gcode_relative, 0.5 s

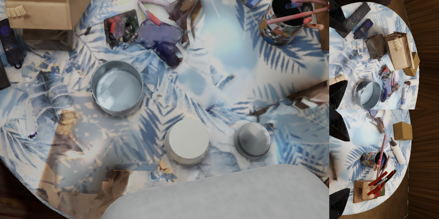R 381 -337 242, 80 21 -55, 26 -97 1, 92. L 276 441 229, 76 -32 -57, -39 -92 0, 92. Camera 156 38 894, 22 2 -98, 8 -100 0

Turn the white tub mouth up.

T1 G91 G1 X-7.7 Y14.8 Z-9.5 A-3.9 B-3.2 C2.8 S84.0
T2 G91 G1 X0.2 Y-22.7 Z-7.7 A3.9 B-3.9 C-2.6 S84.1
